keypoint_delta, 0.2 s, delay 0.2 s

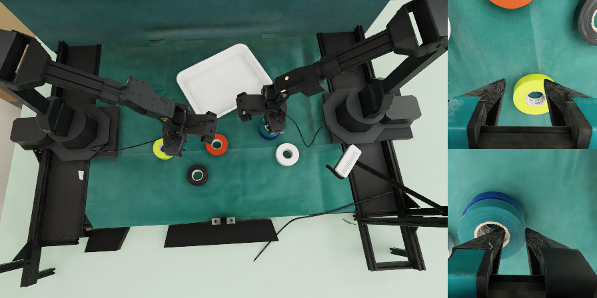R 146 764 325, -1 100 0, -13 0 99, 21. L -139 728 243, 0 100 -1, -14 -1 -99, 42. Camera 807, -1 96 28, 100 1 0

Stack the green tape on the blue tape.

R500503499501500521506500479 L500500500
